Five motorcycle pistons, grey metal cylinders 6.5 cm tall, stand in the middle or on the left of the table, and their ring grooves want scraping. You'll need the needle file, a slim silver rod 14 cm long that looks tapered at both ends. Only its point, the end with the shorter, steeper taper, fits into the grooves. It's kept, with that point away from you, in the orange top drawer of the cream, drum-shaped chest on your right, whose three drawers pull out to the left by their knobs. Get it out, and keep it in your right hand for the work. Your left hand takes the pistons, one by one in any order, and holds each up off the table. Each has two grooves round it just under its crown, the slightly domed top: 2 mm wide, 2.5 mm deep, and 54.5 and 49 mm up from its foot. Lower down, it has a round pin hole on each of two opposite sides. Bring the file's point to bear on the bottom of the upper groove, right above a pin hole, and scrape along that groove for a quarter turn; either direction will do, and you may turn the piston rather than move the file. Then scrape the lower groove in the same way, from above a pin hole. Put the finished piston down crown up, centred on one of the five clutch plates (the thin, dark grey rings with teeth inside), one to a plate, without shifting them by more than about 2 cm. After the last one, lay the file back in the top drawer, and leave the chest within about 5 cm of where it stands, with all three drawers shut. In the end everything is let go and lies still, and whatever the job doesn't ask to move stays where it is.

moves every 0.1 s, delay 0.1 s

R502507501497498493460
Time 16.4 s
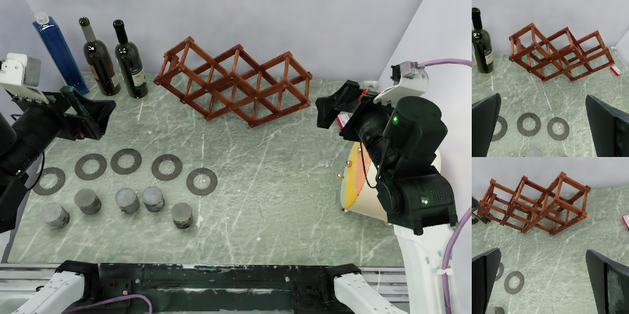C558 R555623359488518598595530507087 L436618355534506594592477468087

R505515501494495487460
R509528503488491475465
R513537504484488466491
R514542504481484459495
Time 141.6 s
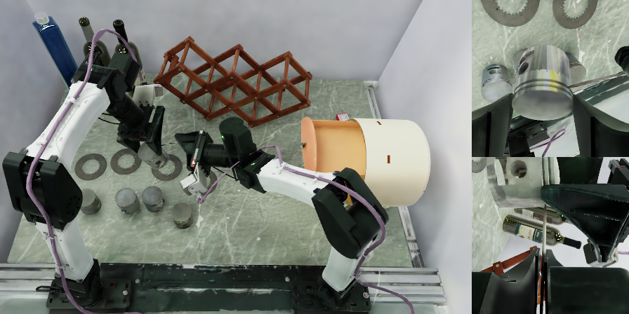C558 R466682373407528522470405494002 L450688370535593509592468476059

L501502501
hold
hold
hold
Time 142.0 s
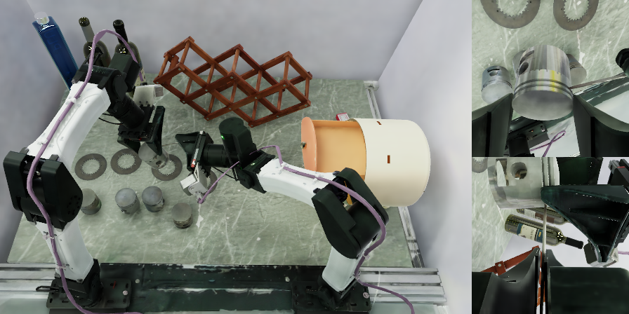C558 R467683373407529522469405494002 L450689371535593509592468476059

hold
L492503497
L484507495
R499498500 L474510493
R499494501 L467509489
R509485508500501504499 L475504491501503505490
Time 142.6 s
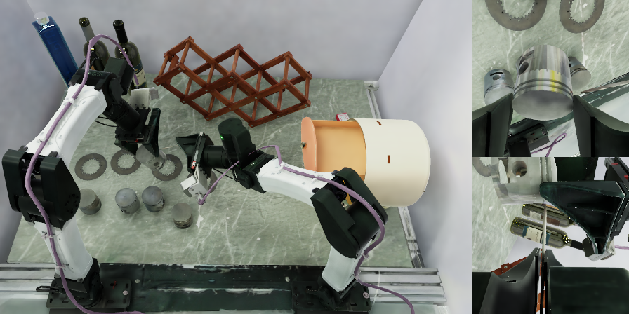C558 R467685372407531521467406497002 L446693372537592508591465479059

R519479514498502504499 L486500495502503508490
R537469524494504505499 L506499508501503515490
R552459534490506506499 L518502519499502522490
R563446539488506507499 L525507528497500527490
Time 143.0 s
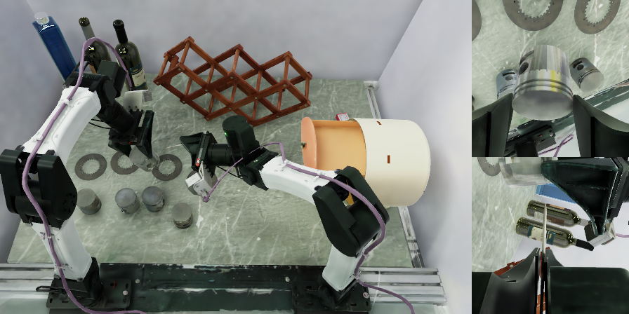C558 R471685375407532520468405502002 L444695374534594510592469478059

R566440537487505508499 L524516529495497529490
R561447529486503507499 L510526516492495528490
R557458523484502506499 L498529506491494526490
R544471513485500504499 L487537495491495522490
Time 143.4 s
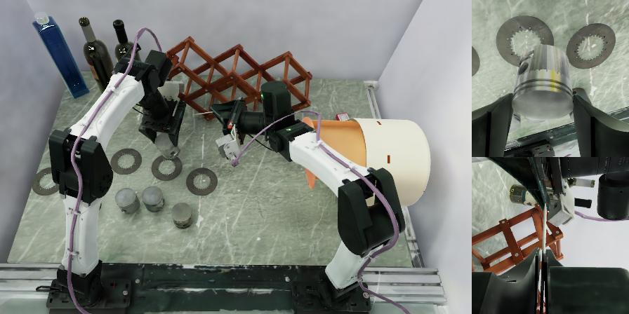C558 R491670391407528525475404513002 L458702387518598509596484475059

R534478507487499503499 L482542491491497518490
R519490500490498502499 L481540489492498515490
R510500497492499501499 L483537491494500513490
R505505498494499500499 L486524493496500512490
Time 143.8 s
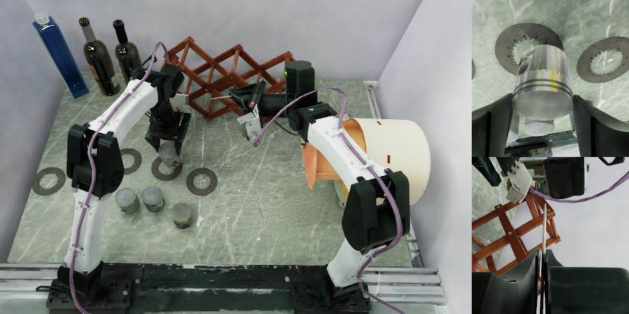C558 R500661394406527523478405522002 L458714386509600502597491479059

R505504500496500500499 L486512494498501511490
R505502501 L486502494498501510490
R505499502 L485500492498501510490
R505497503 L485499490497501510490
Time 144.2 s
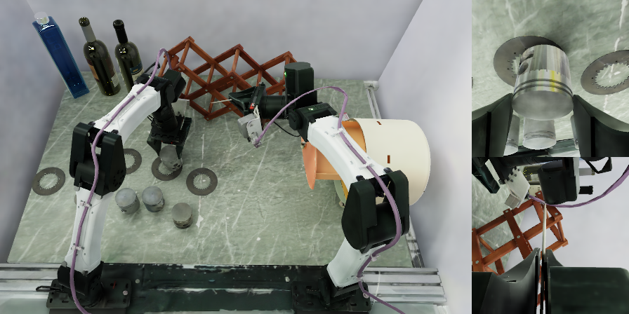C558 R500663393406528521477406526002 L458719387508600502598492480059

R504496503 L485499490497501510490
R502496502 L486499490497500509490
L488499491497501508490
L492499492497501506490
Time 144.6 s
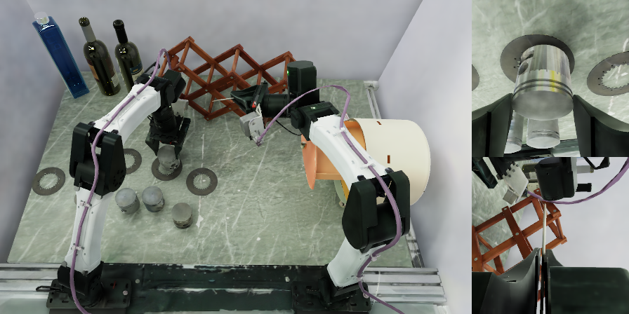C558 R501662394406528521478406525002 L456719387504600502598497480059

L495499494498501503490
L499500497
hold
hold
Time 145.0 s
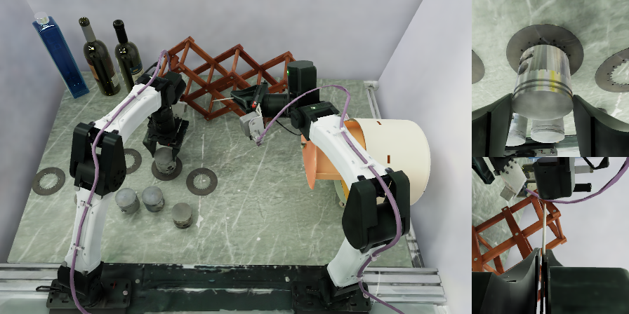C558 R501662394406528521478406526002 L454719385499600500598500480059

hold
L501503500
L500506499
L500508500
L501507503
L502505506503500499490
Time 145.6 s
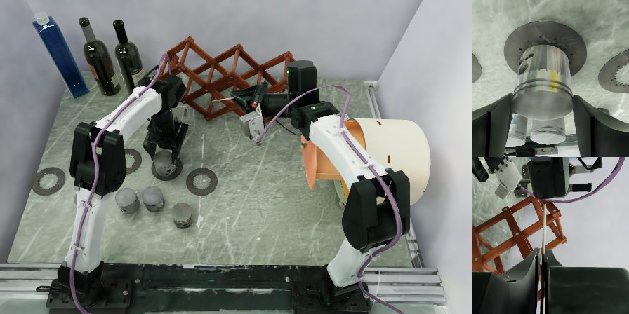C558 R501662394406528521478406526002 L453721383498600497598501480059

L502506506503500499490
L501505505503500499490
L502505505503500499490
L502505505503500499514
L502505505502500499514
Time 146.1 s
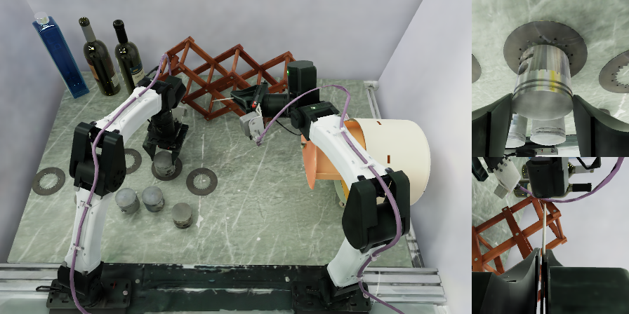C558 R501662394406528521478406526002 L453721383499600497598501480059

L502505505502500499513
L502503506503500498500
L502503505
L501502504
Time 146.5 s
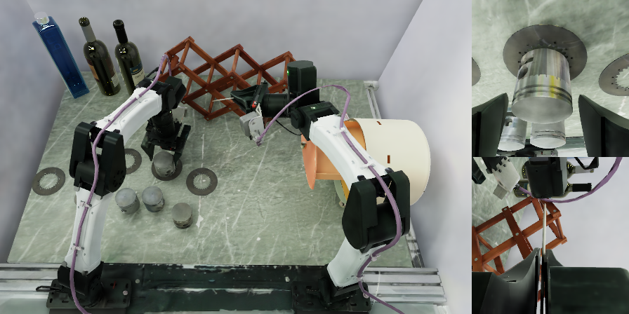C558 R501662394406528521478406526002 L453722383499600498598501480072

L501499504
L500497503
L500497501
L500497501
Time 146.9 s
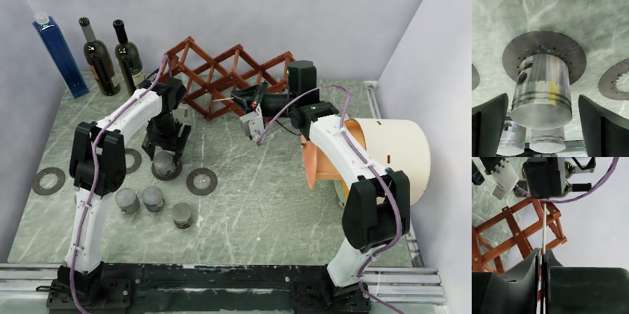C558 R501662394406528521478406526002 L454723384499600499598500479072

L500497500
L500497501
L500497500
L500497500
L501497500
L501498500
L501498500
L500498500
L500498500
L500498500
L500483500
L500469500
L501460498500503500510
L501459492499506501510
L502473478497515502508
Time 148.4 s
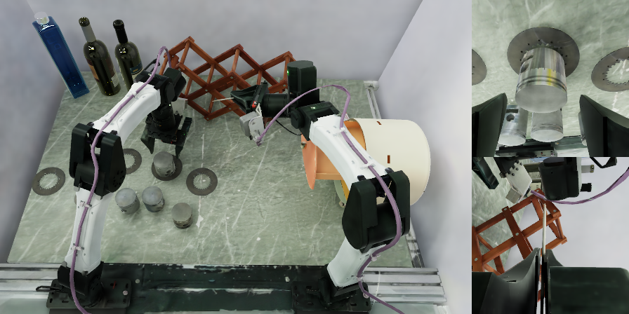C558 R501662394406528521478406526002 L455715387501600503598499479078

L505486468496524503500
L510496457496537503500
L514502452497547503500
L515505451498554502500
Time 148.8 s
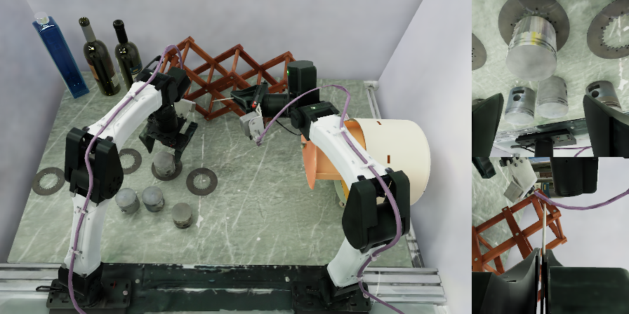C558 R501662394406528521478406526002 L457708377500600500590500457082

L517506456500557500500
L517507459501559500500
L517507461502559500500
L518508460501559500500
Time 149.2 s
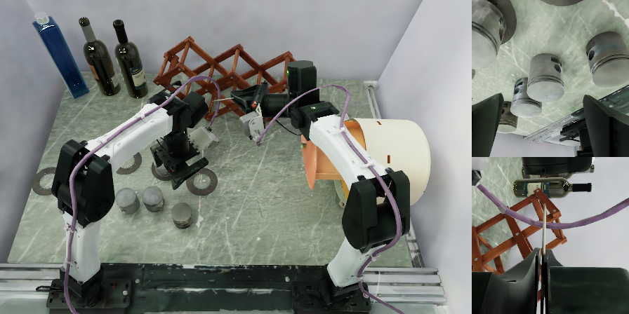C558 R501662394406528521478406526002 L462708360499600498554499416082

L518508460501559500500
L516509462501557500500
L515509464500554501500
L512509472500544501500
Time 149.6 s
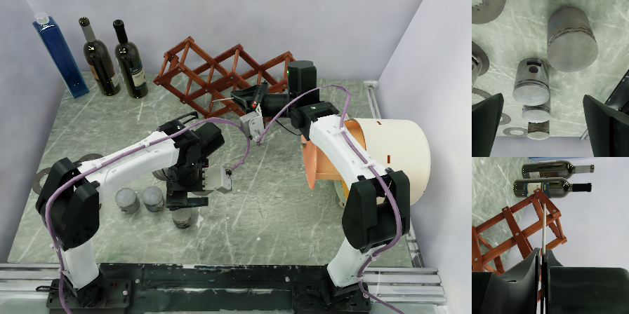C558 R501662394406528521478406526002 L468707345500600499499499400082

L510509480500534501500
L504510490500521502500
L501510496499511502500
L499509499499505502500
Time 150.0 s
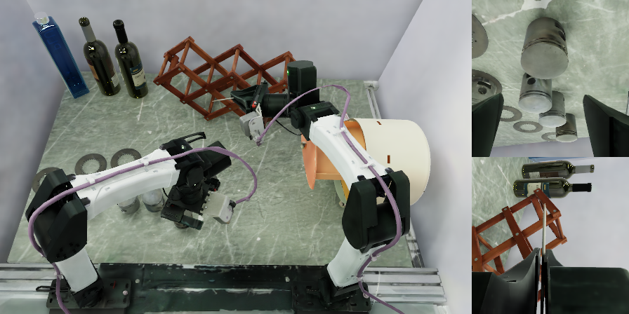C558 R501662394406528521478406526002 L471707338501600500466501406082

L498509499499503502500
L498509499499502503500
L497509498499501503500
L498508498
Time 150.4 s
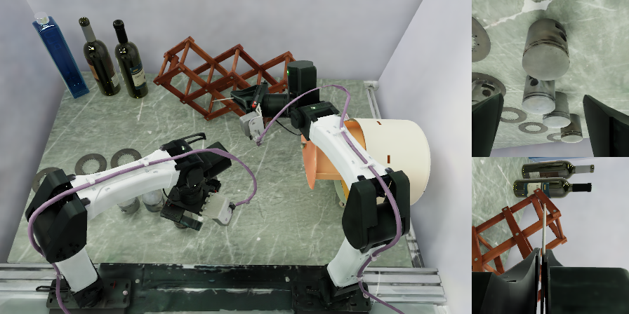C558 R501662394406528521478406526002 L471708339501600500463501407082

L498507499
L499505500
L500504500
L499503500
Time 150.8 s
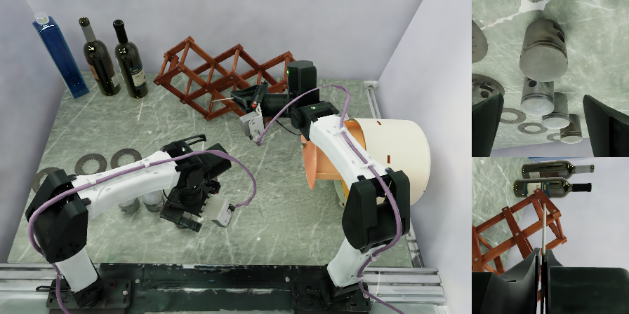C558 R501662394406528521478406526002 L471709338501600500463500407082

L499503500
L499503500
hold
hold
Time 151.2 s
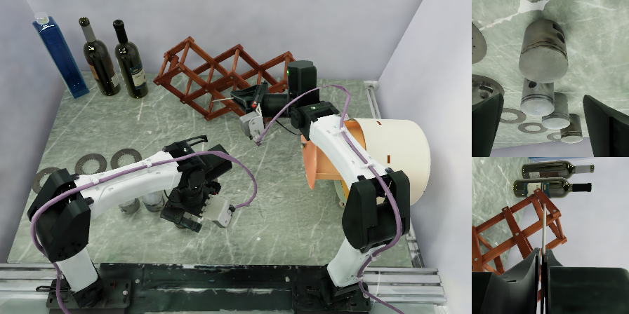C558 R501662394406528521478406526002 L470709338499600500462500407082

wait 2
L500500500500491500500
L500500500500483500500
L500500501500469499500
L500498503500457499500
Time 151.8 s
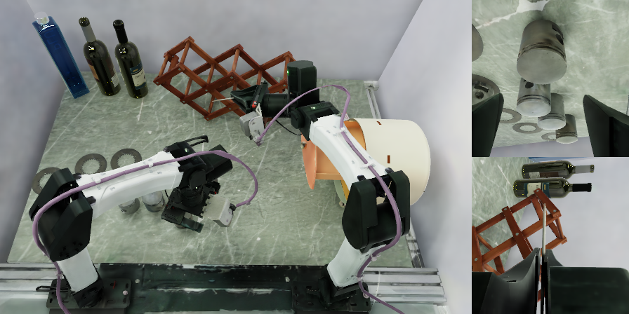C558 R501662394406528521478406526002 L470710338498600499469499405082

L502495505501448498500
L502494506502442498500
L502494504502439498500
L502495503501438498500
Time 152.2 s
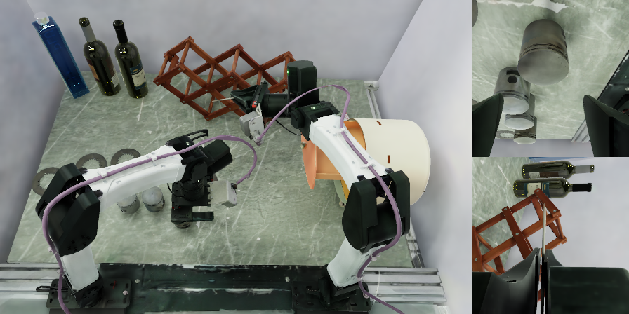C558 R501662394406528521478406526002 L470711339498600499513500401082

L502495503501437499500
L503495503501437499500
L503494503501443499500
L503494502501449499500
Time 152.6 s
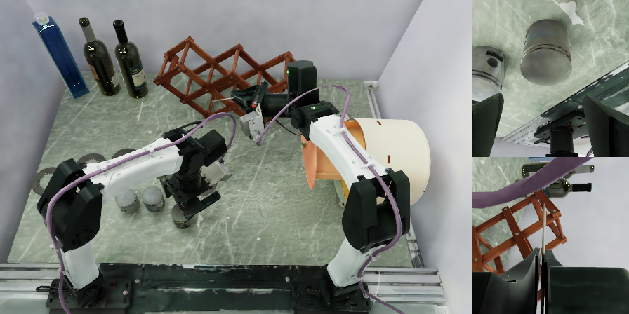C558 R501662394406528521478406526002 L470711340499600500564501423082

L503500503501461499500
L503505503501471499500
L503516503501481499500
L501526502501488499500
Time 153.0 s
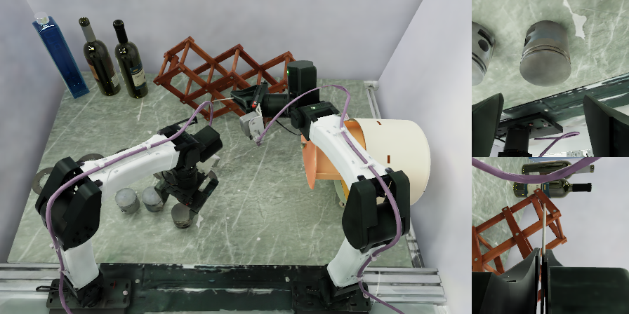C558 R501662394406528521478406526002 L470712340498600499587501451082

L501531503501493499500
L503530506501495498500
L505519508502496497500
L505509509503497497500
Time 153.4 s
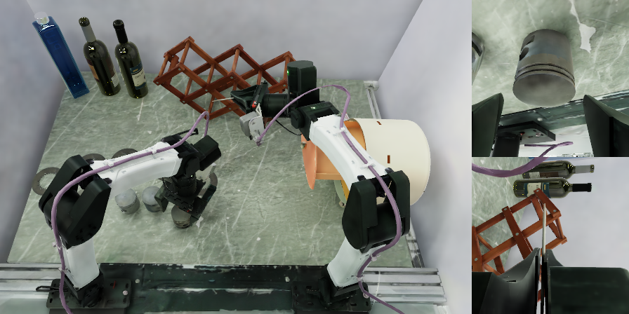C558 R501662394406528521478406526002 L469721338497600497590502456082

L504502507503497497500
L503500506502497498500
L501499504501498498500
L501499504
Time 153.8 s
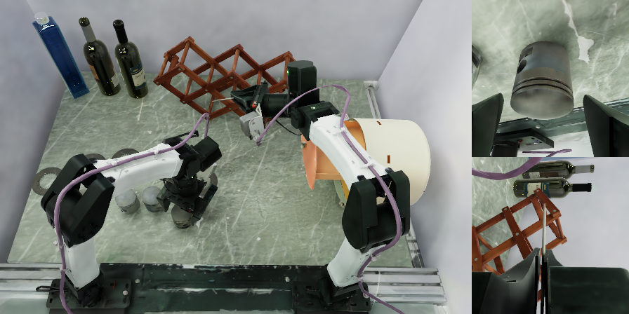C558 R501662394406528521478406526002 L470722339498600499590501456082

L501499503
L501499502
hold
hold
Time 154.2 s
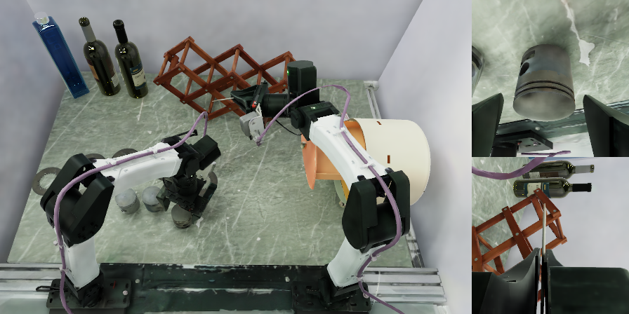C558 R501662394406528521478406526002 L470722340499600500590501457082

hold
hold
L500499500500500500460
L500499500500500500460
L500499500500500500460
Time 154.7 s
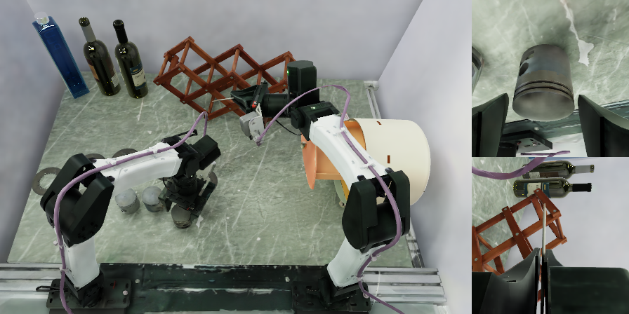C558 R501662394406528521478406526002 L470722340499600499591500458064

L500499500500500500460
L500499500500500500460
L500499500500500500460
L500485500
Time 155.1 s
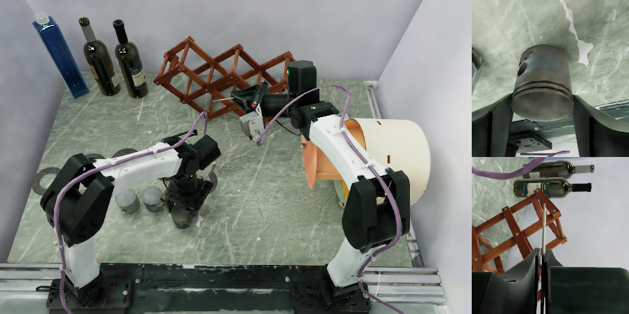C558 R501662394406528521478406526002 L470722340499600499591500458058

L500471500
L501448501
L501430501
L496431501502504499490
L489440498502508499490
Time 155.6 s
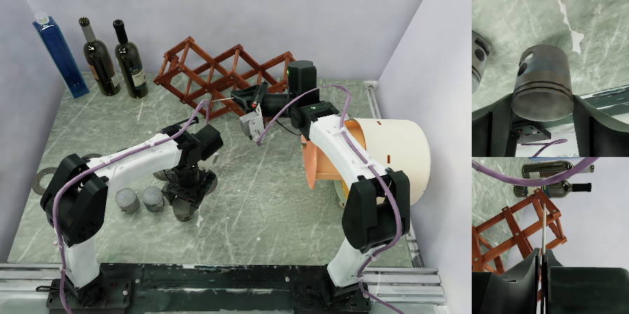C558 R501662394406528521478406526002 L472711343500600501591500458058

L478459498503519499490
L472473503505528498490
R490506494502500500499 L468481513509540495490
R480511488505499499499 L466486519512550493490
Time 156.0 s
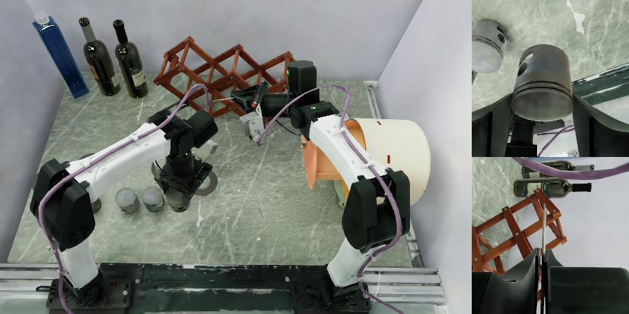C558 R501662394406528521478406526002 L468701344503600503584500446058

R465522478509498498499 L467489525514557491490
R451530467511497497499 L470489530516561489490
R443529462515497497499 L474490532518564487490
R441522463520498498499 L475490533518565487490
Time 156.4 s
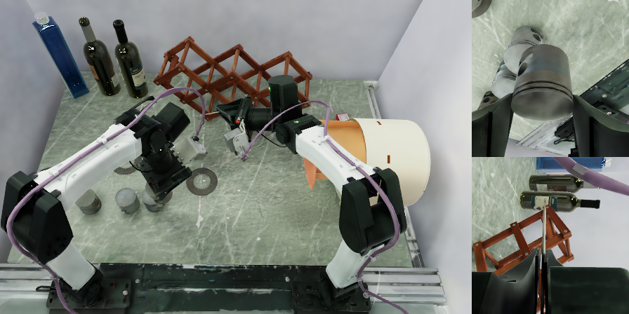C558 R490673387406530518473406521002 L455699349512599507552500415058

R446516469522500499499 L480490531518563487490
R451514474522501500499 L485489530518560488490
R464512484519502500499 L496488526516550489490
R474514491515502500499 L505485522513540491490
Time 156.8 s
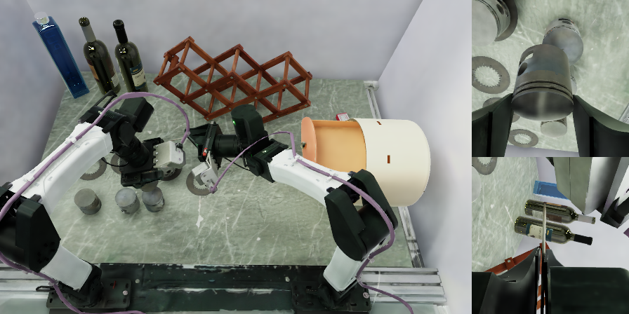C558 R471680374406530517470405504002 L444699357526596508505507400058

R488511498510503500499 L518480520510528492490
R497506501507503500499 L525475520508519494490
R501503501505502500499 L526477519506512494490
R502503499503501500499 L525484515503508496490
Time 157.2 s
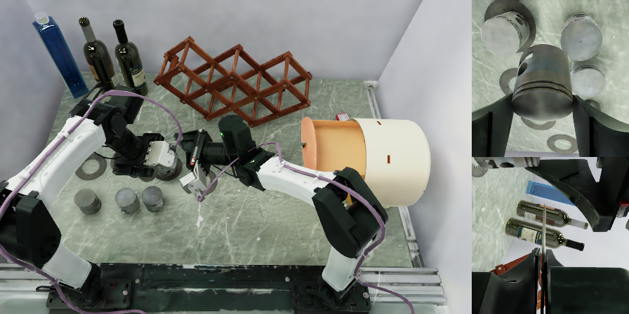C558 R466682373406528521470405497002 L445695362532594509482515403058

R501505498 L519490507501506496490
R501506498 L514493504501505497490
R501505497 L511493502502504497490
R501504497 L510492502502504497490
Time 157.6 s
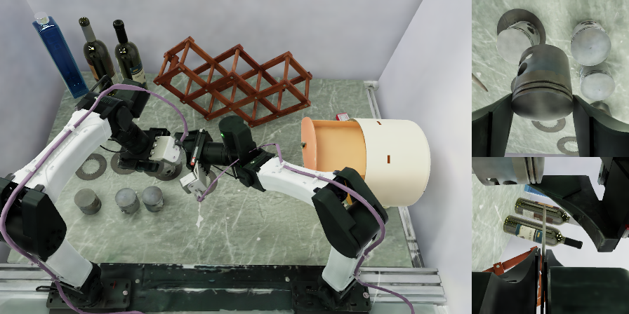C558 R466682373407528522470405495002 L448693364533594508479515403058

R500502498 L510492503502503497490
L510492503502503497490
L509493504503503497490
L507496503502503497490
